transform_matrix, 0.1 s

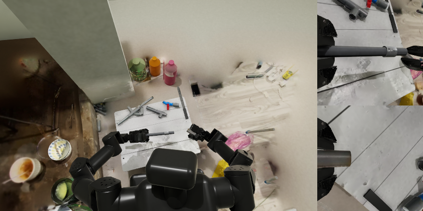R 393 -226 20, 38 33 -86, 79 -61 11, 31. L 377 114 137, 20 -60 -77, -97 0 -26, 21. Camera 57 43 1509, 37 -2 -93, -9 -100 -1
right matrix: 0.487 0.787 0.380 0.393 0.723 -0.607 0.331 -0.226 0.490 0.113 -0.864 0.020; gripper: 0.031
left matrix: -0.153 -0.967 0.205 0.377 -0.801 0.000 -0.599 0.114 0.579 -0.256 -0.774 0.137; gripper: 0.021

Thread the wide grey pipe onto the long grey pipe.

right matrix: 0.434 0.841 0.322 0.389 0.766 -0.533 0.359 -0.215 0.473 0.091 -0.876 0.051; gripper: 0.000
left gripper: 0.000
